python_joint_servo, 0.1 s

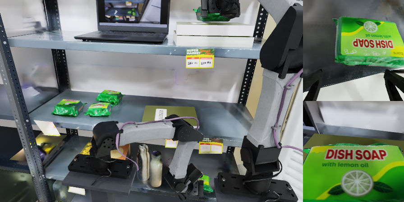R joints 21 90 120 -56 7 3, 399 -100 481, 87 20 -44, 22 -97 0, 84. L joints -55 188 85 55 -21 -41, 296 -91 -314, 64 -30 -70, -19 -95 23, 88. Camera -458 0 498, 90 14 -42, 16 -99 2
right.servo_j([0.368, 1.574, 2.100, -0.985, 0.127, 0.060])
right.gripper.move(0.084)
left.servo_j([-0.963, 3.283, 1.475, 0.954, -0.366, -0.723])
left.gripper.move(0.088)

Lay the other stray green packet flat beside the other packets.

right.gripper.move(0.043)
left.servo_j([-0.957, 3.230, 1.465, 1.008, -0.398, -0.722])
left.gripper.move(0.089)
